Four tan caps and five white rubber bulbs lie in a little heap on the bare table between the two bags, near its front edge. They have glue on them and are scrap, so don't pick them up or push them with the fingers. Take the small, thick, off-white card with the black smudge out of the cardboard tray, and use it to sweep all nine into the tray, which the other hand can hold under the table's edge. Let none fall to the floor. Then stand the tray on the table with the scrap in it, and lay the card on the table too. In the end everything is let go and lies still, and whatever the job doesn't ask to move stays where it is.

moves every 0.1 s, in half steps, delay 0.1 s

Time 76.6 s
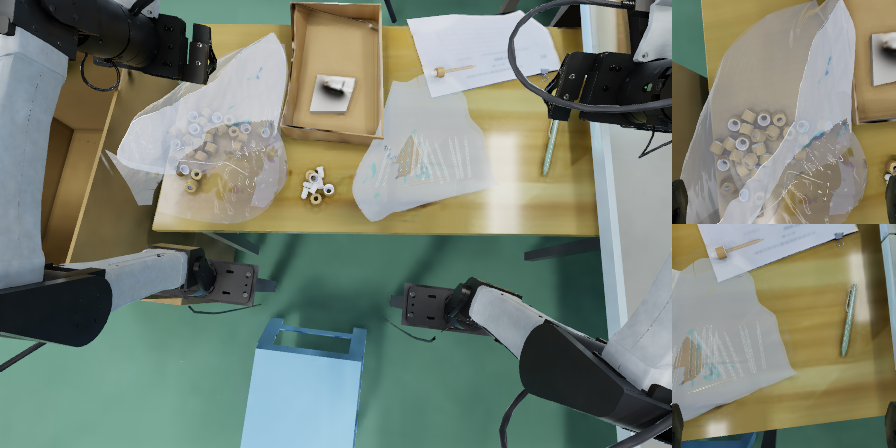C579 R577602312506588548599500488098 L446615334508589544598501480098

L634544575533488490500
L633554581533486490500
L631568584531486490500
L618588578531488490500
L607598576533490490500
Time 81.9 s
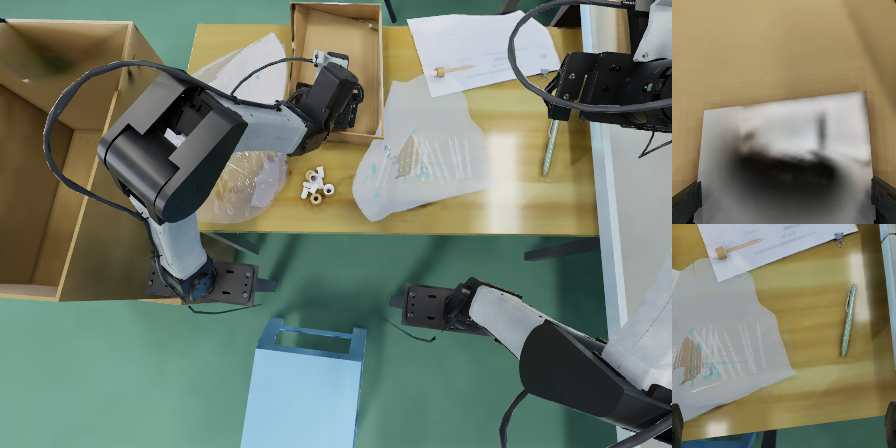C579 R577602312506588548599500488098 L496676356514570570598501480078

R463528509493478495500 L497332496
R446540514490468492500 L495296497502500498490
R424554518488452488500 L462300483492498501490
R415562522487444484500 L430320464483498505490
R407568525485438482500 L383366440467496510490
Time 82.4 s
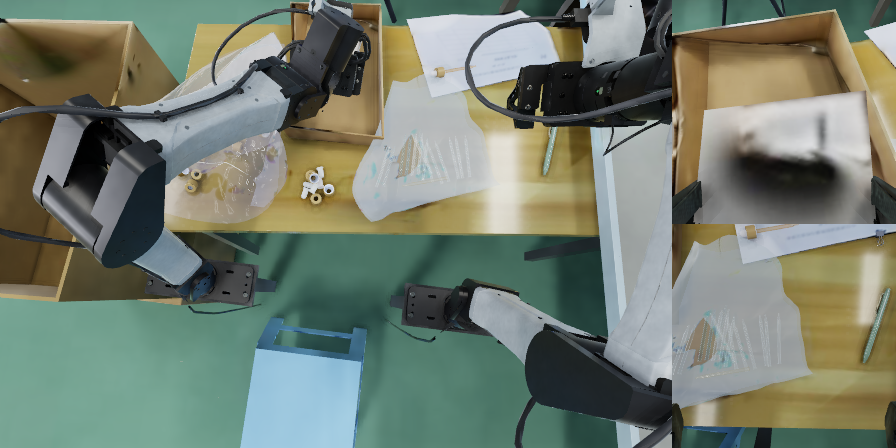C579 R566610314499591542600498507098 L497643357516567573598498480078

R406572529484436481500 L349398428458494514490
R408574533484436481500 L330426415452496513490
R408574531484436481500 L329438407449500511490
R406574529484436481500 L347450406453502509490
R405574527485434482500 L369452408456506506490
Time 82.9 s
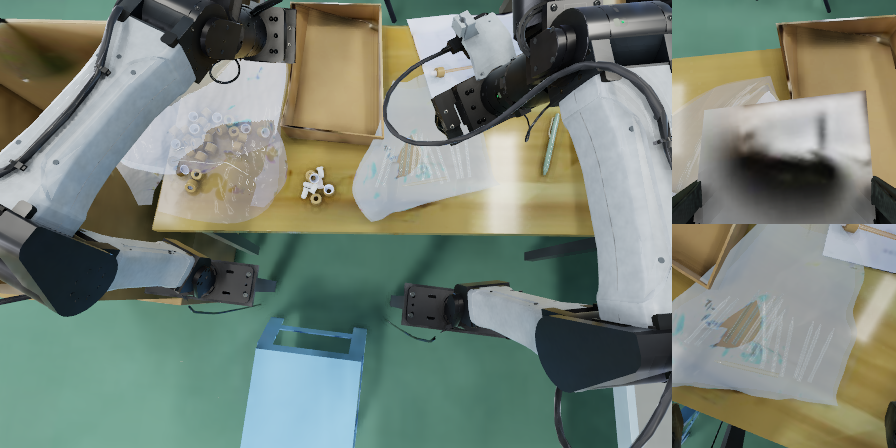C579 R545625320492595529587493548098 L467623350505580560600500491078

R405576526485434482500 L412464421466510504490
R407576525485432482500 L443472433474512501490
R403574528485432482500 L474482448482512499490
R400568531487430484500 L491482461489512498490
R390568530487430484500 L499480472497508496490
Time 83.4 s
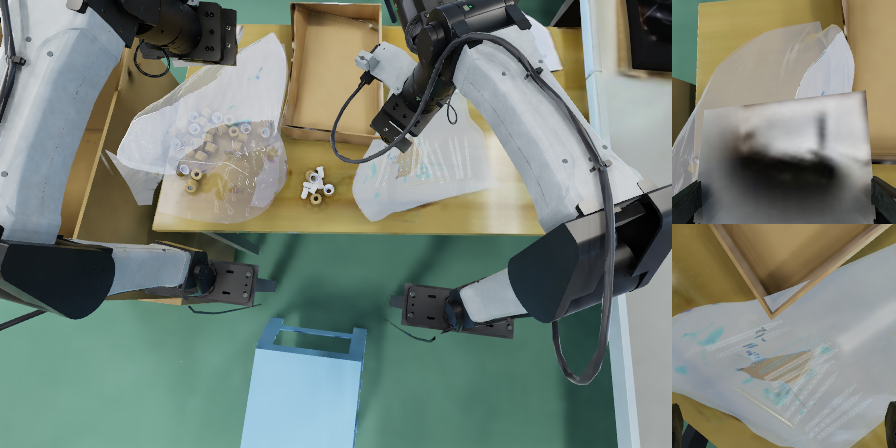C579 R525642325493599512558494581098 L451619342502589545600502492078

R383574526487430484500 L500478480499506496490
R389572516487440486500 L499478484501506496490
R402568510488448488500 L499476484501506496490
R436546504490462490500 L500478488503504495490
R458528502492474491500 L500482490
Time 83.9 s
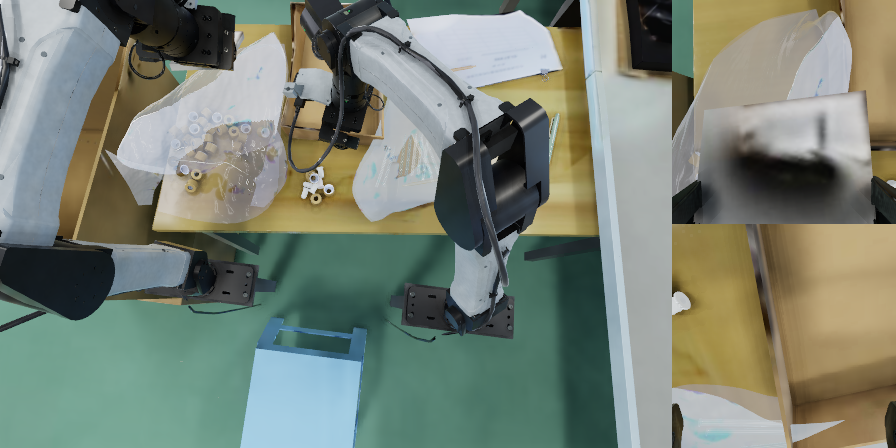C579 R501658330497600503523498597098 L451618340503590543599502489078

R485512495493484493500 L501490494
R498504490493490493500
R505502485493492493500
R505502485493494493500 L499502504
R506502487493494493500 L499502504
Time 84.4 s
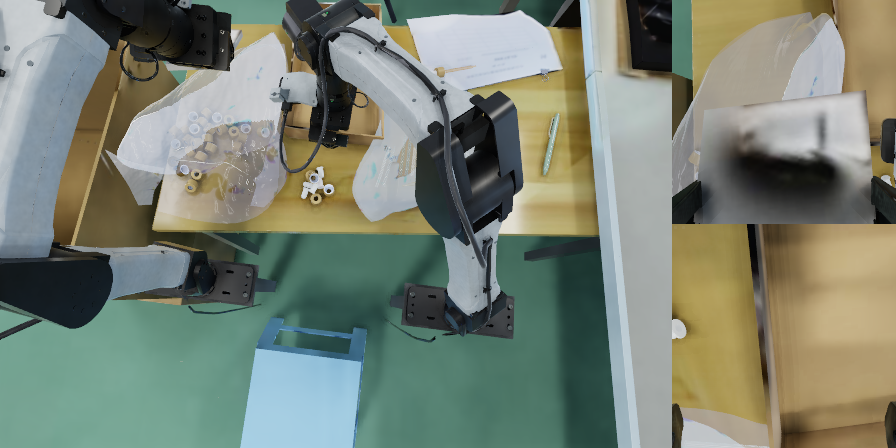C579 R497660332498600503515497599098 L451616338505590544599500488078

R505502485493496493500 L501502504
R504504487493496495500
R504504489495498497500
R503502493
hold
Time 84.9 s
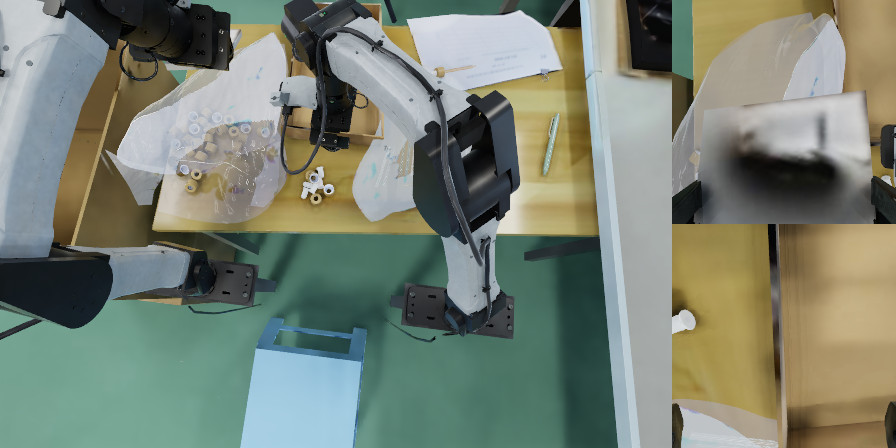C579 R498661330500600500513500599098 L450616339505590544599500488078

hold
hold
hold
R498528500500500500460
R500556498500500500460
R499572496500498500460
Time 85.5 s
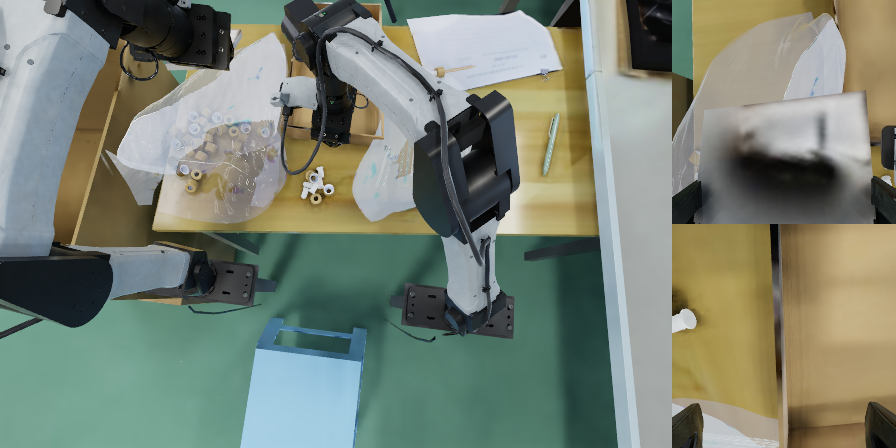C579 R498662330501600500513500599069 L450616339505590544599500488078

R499574496500498500460
R495548505502500502460
R492526510505500503470
R493512507505500503486
R496510501
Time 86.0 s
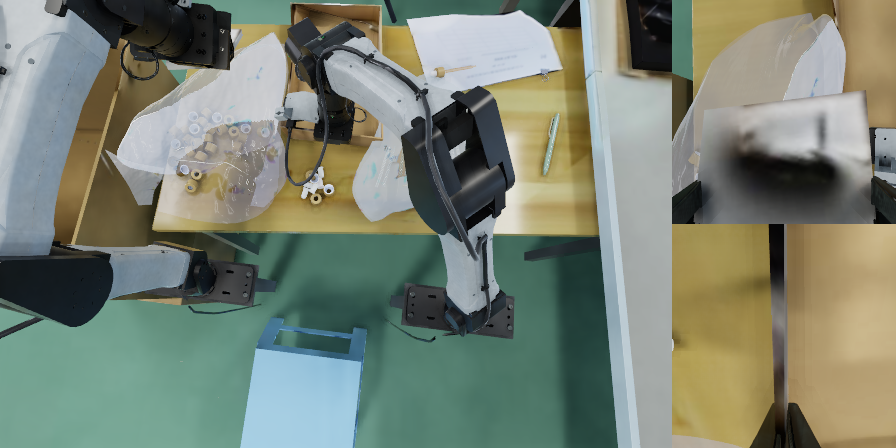C579 R498671329502600500513500599005 L451616339505590544599500488078

R497510496
R497510496
R497492496
R499474494
R499424492
R498374490
R499362439
R504374389
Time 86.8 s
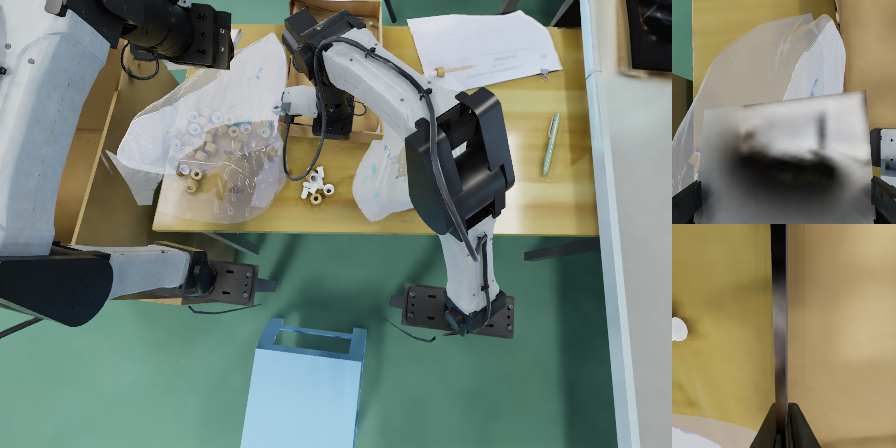C579 R497664329502600499512500599005 L451616339505590544599500488078

R512412331
R511440315
R502462323505508503496
R494474334507512505496
R483478340509516506496
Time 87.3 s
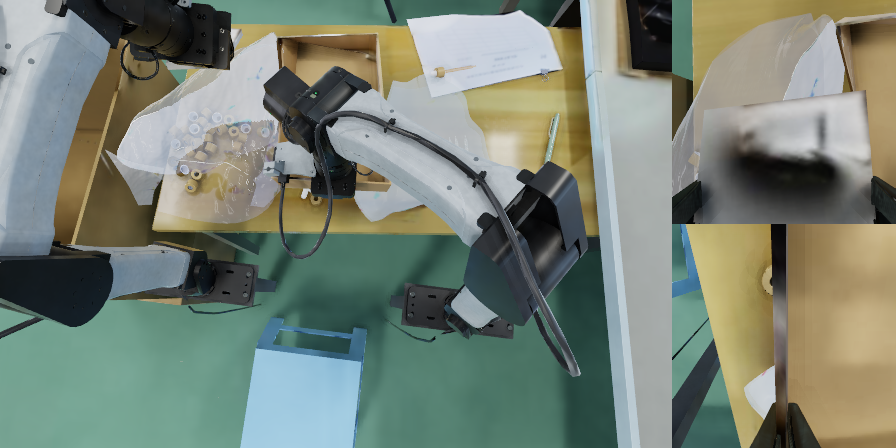C579 R499653295504600497506503600005 L451616339505590544599500488078

R479478343510518508496
R477480344508520509496
R480482345508522509496
R481484343505524507496
R481486341505526507496
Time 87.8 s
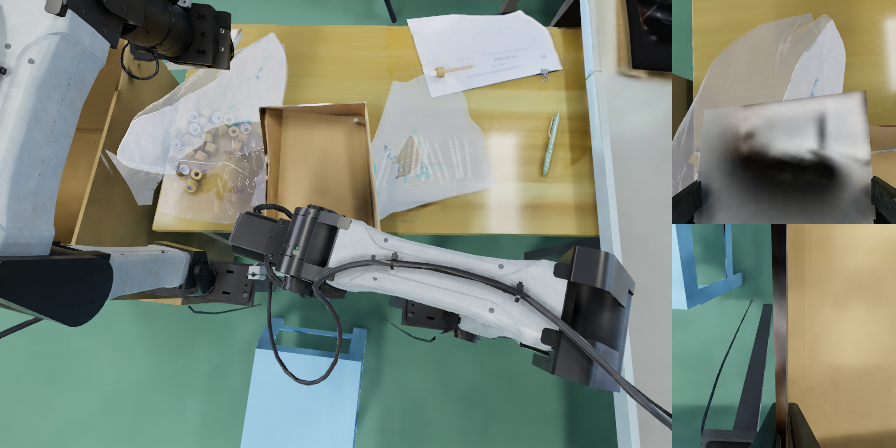C579 R495652258504600500503500600005 L451616339505590544599500488078

R481486341505526507496 L511508494494500499490
R481486341503528508496 L523514490490500500490
R477488342503528508496 L555532476476502500490
R468486339503528508496 L581548463462502501490
R464488338502526510496 L610570445445502500490
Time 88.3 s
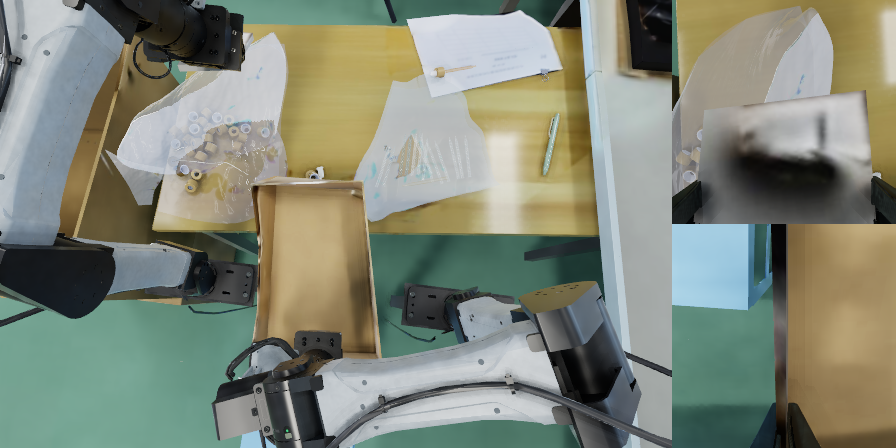C579 R493653222505600502503498600005 L457618338507592539599499486078

R464492338502526510496 L622584433435498502490
R473542375501526508496 L616598424425496502490
R477588407501524508496 L603602420421494502490
R484634458501520506496 L569608422420492505490
R481658485499518506496 L545610423418492507490
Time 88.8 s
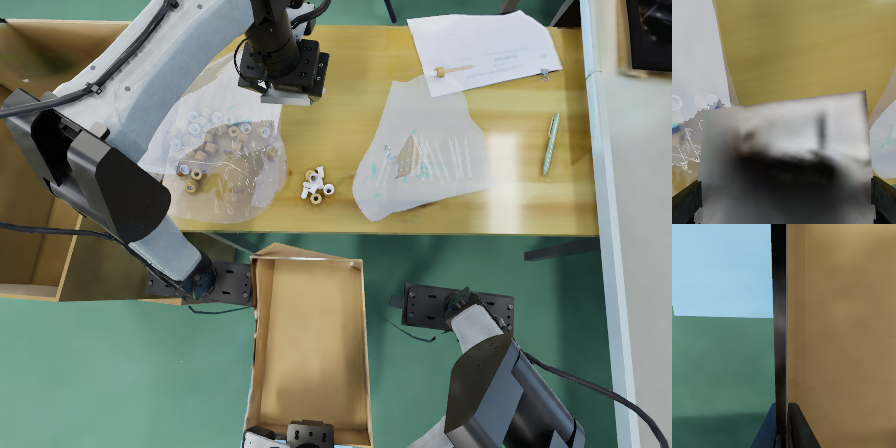C579 R491664193504600503508497600005 L483637331507600500598493483078

R475662496498512511496 L523606427422494506490
R466660492495510515496 L514600432426496505490
R450606525493508518496 L504580446438496505490
R438554560491506518496 L496564458450498503490
R429506592493506518496 L490540469462498501490
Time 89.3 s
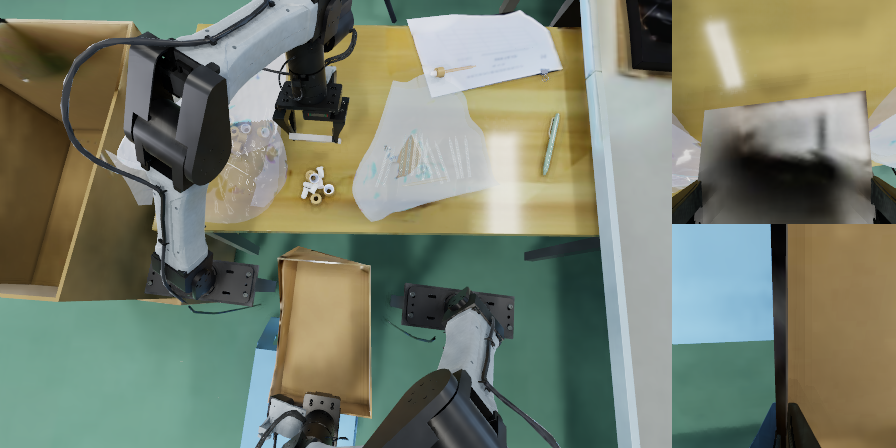C579 R493696196508600505513494599005 L489660323504592460599491489078

R430490606495502515496 L487524474470500501490
R445480587499496514496 L487512476476500502490
R455474567498492513496 L489508476480502504490
R464472535500492512496 L487502474482500503490
R473474517502494512496 L485496474482500503490
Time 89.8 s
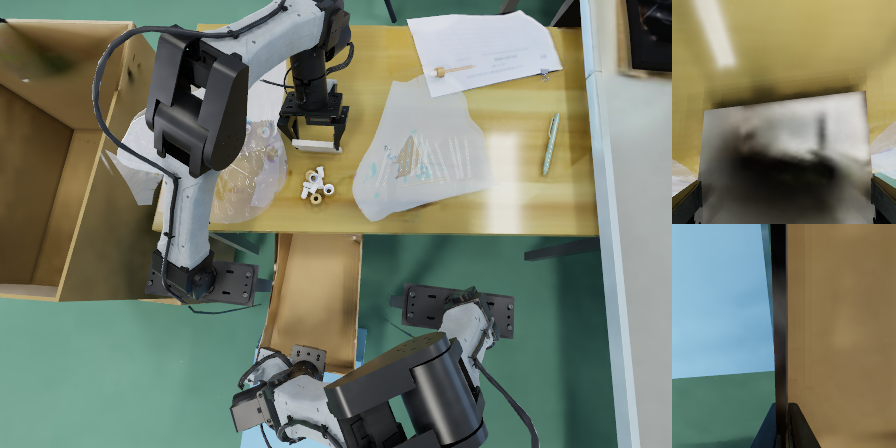C579 R485699214506600501517498598005 L489667322505587452599489490078

R479476510502496510496 L485494476485500505490
R479476510502498510496 L485496476485500505490
R481476510502500510496 L485496476485500505490
R481476510502500510496 L484496477485500505490
R481478510503502508496 L486496478485500505490
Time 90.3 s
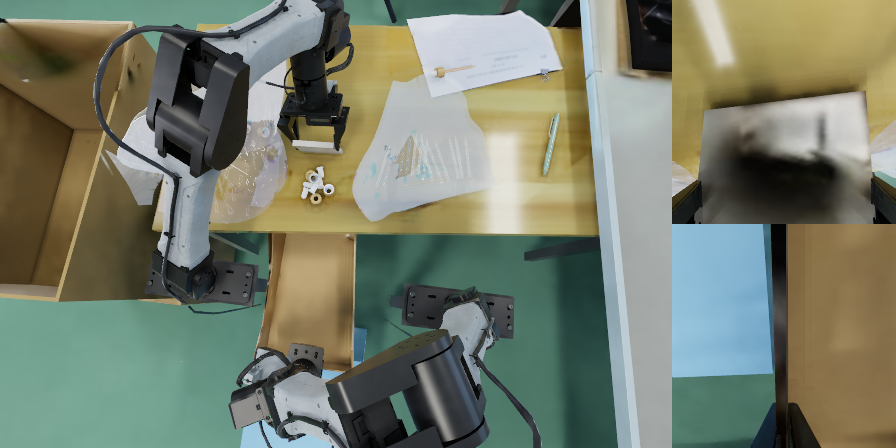C579 R484698214504600501514499599005 L489667322505587451599489491078

R487488508503502506496 L489494482489500504490
R495496507 L491496485492500503490
R497498505 L496496491
R499498504 L497498494
R496498503
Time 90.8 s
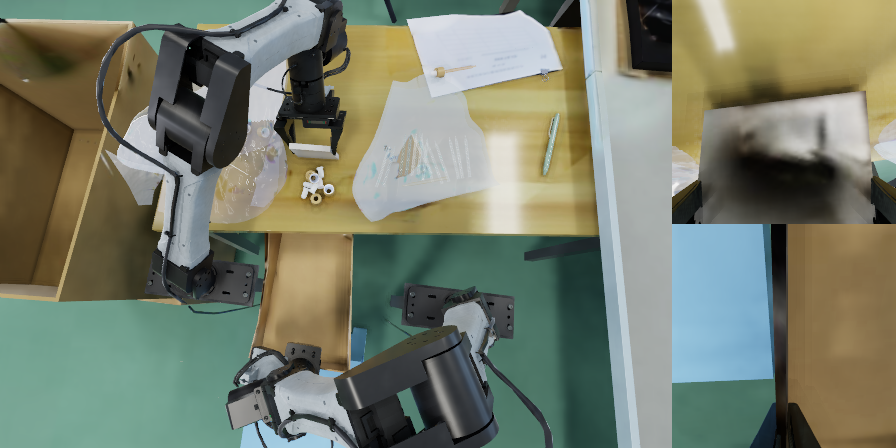C579 R483696215501600501515499599005 L488666320504584446599490491078

hold
hold
hold
hold
hold
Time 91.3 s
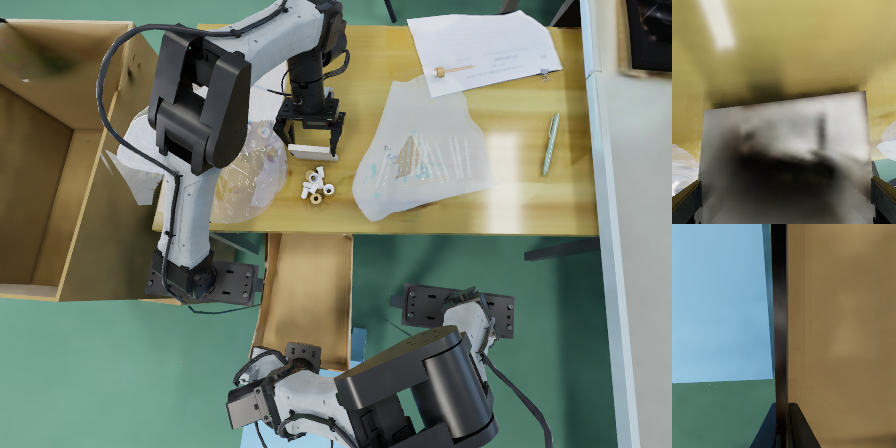C579 R483696215501600501515499599005 L487667319503584445599490491078

L502498502
L503498504
L503498504
L501496494
L499494486498500500490
L499494472494500499490
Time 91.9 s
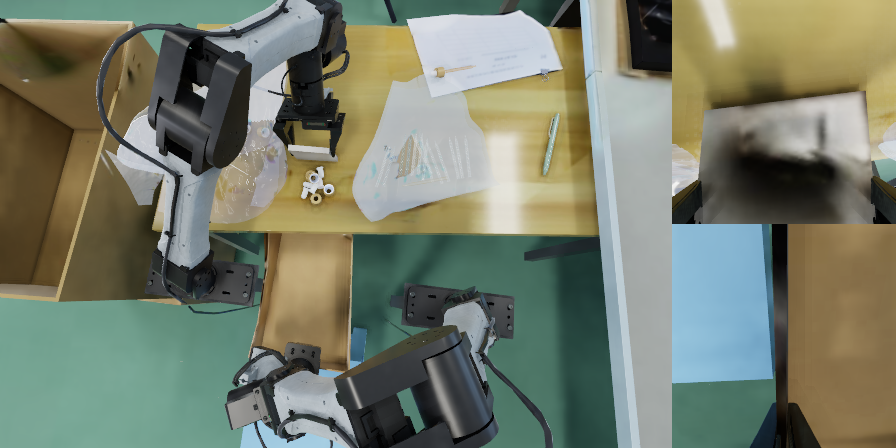C579 R482696215501600501515499599005 L487667318503583444599491491078

L500490465492500499490
L498490456489500498490
L499490451487500498490
L500490447489502498490
L503490449491502498490
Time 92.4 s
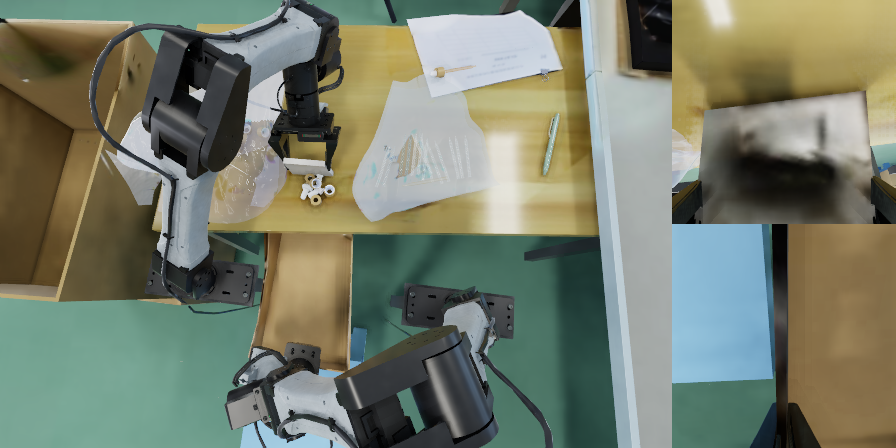C579 R482696215501600501515499599005 L485667311503578437599491493078

L503490451
L505492452
L506492456
L506494456505498495490
L507496458505496495490
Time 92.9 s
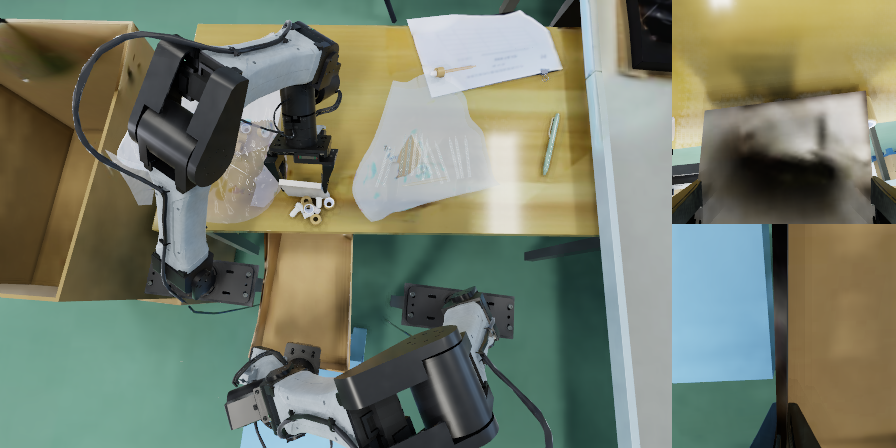C579 R482696215501600501515499599005 L483666299501574433599491492078

L507498458504496497490
L509498458506496497490
L509498458506498497490
L506496456506496497490
L506498456506496497490
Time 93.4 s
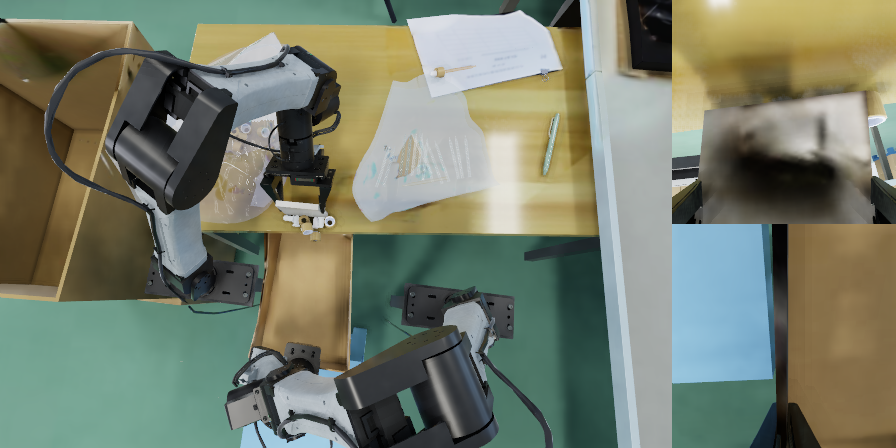C579 R482696215501600501515499599005 L482666289501574433599491491078

L506498456504494497490
L509500458504494497490
L510500464504492497490
L508500468506490497490
L510488488506492497490
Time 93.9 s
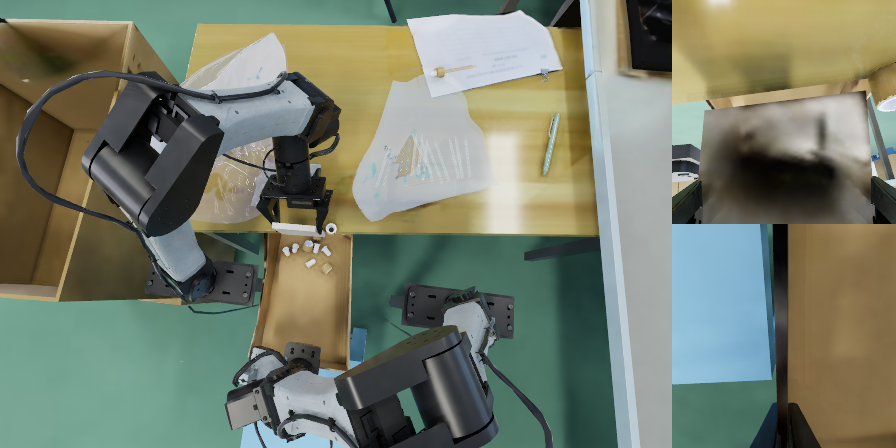C579 R482696215501600502515498599005 L481666279502574433599491493078

L513476506508494497490
L521456539511496496490
L526436564516498497490
L536444605520500498490
L534466632521502502490
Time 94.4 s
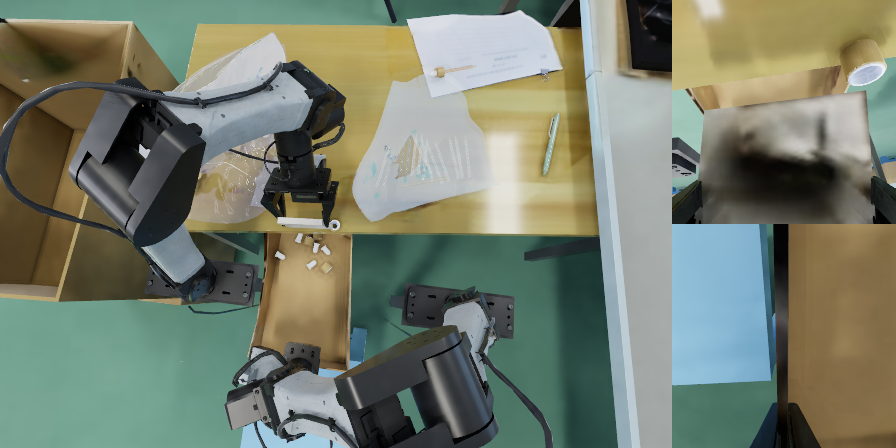C579 R482696215501600502515498599005 L486659285507579439599487494078

L528492631518504509490
L521508616514506512490
L510506579510508510490
L502502555508506509490
L493502526503506508490
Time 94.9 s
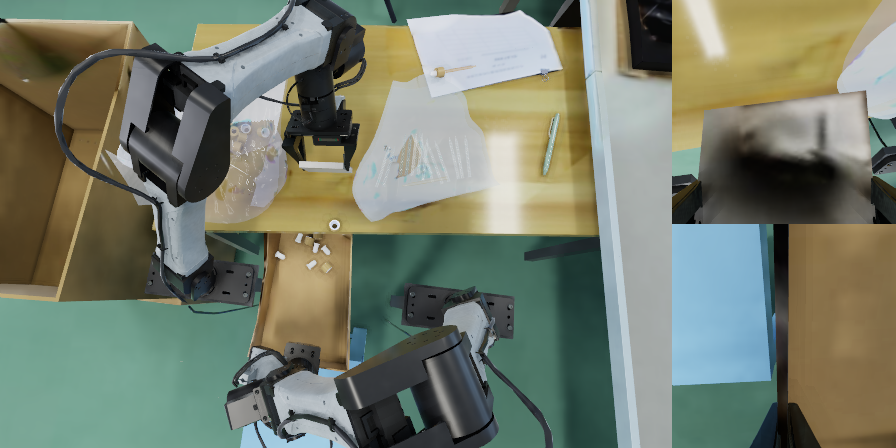C579 R482696215501600502515498599005 L494656309508586450599487493078

L490504512501504508490
L491506508499502506490
L493508507
L496508509
L496508511
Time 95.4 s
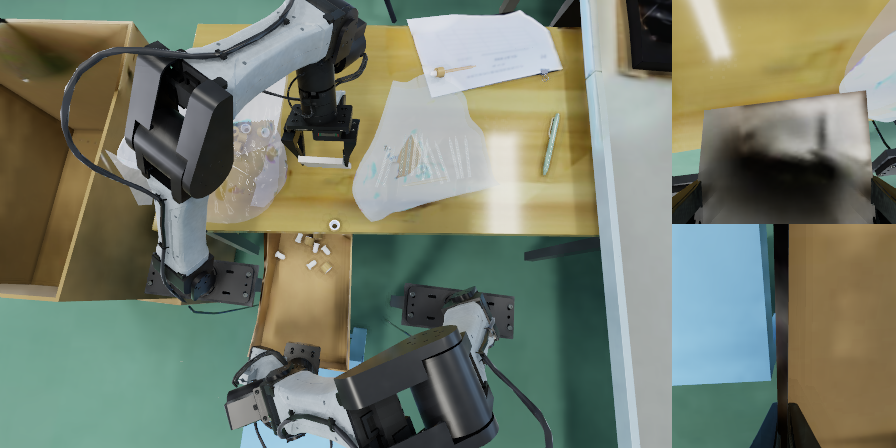C579 R482696215501600502515498599005 L493656310506586450599489491078

L498508509
L499504504
hold
hold
hold
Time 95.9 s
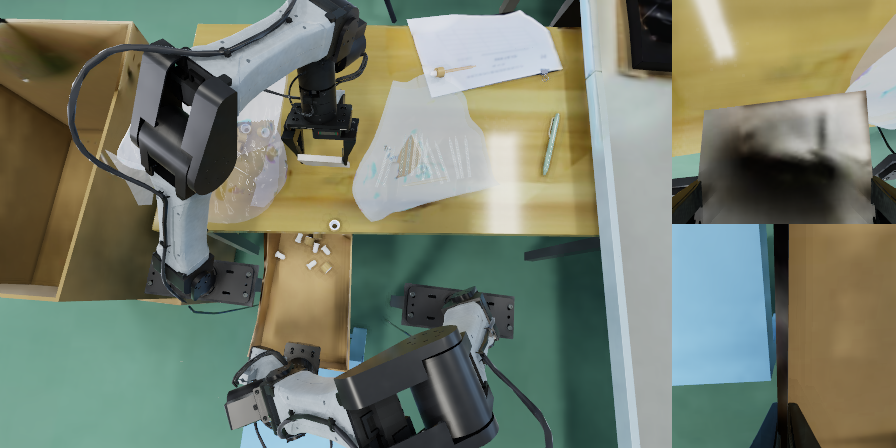C579 R482696215501600502515498599005 L493657311504587450599490491078

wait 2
R514500499 L502502487496502501490
R526500499 L504502475494502501490
R544500498 L510504441484506501490
R561500499 L514506408476508502490
R563502499 L519516393470508501490
R554504496 L520520397469506500490
